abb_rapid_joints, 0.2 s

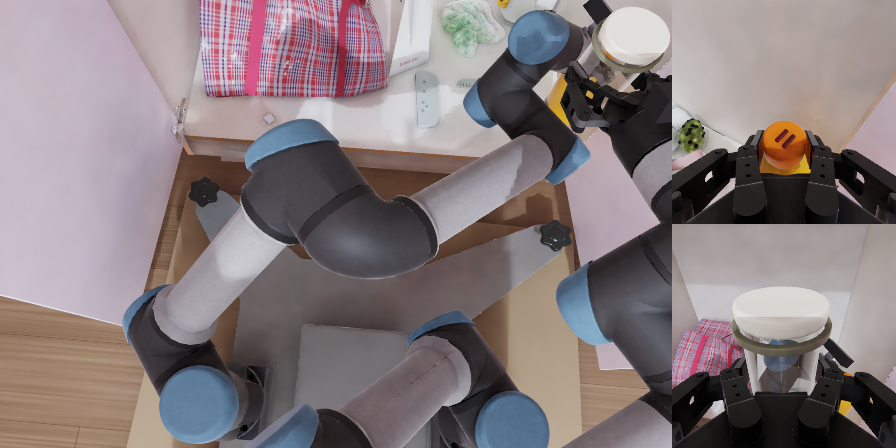R joints -234 -134 122 -129 -33 -35, 426 -258 572, 93 15 -34, 16 -99 0, 61. L joints -231 -42 58 -158 -99 7, 669 -425 295, 37 -70 -61, -89 -46 -1, 39. Camera 50 36 1042, 32 2 -95, 8 -100 0
T_ROB_R: MoveAbsJ [-233.9,-133.9,122.2,-128.9,-32.9,-34.6], vmax, fine, tool0;
T_ROB_R: g_MoveTo 60.7;
T_ROB_L: MoveAbsJ [-231.0,-42.0,58.5,-158.1,-98.8,7.3], vmax, fine, tool0;
T_ROB_L: g_MoveTo 38.8;

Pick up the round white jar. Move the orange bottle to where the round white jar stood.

T_ROB_R: g_MoveTo 20.7;
T_ROB_L: MoveAbsJ [-230.8,-40.9,59.5,-159.9,-98.9,7.3], vmax, fine, tool0;
T_ROB_L: g_MoveTo 0.0;
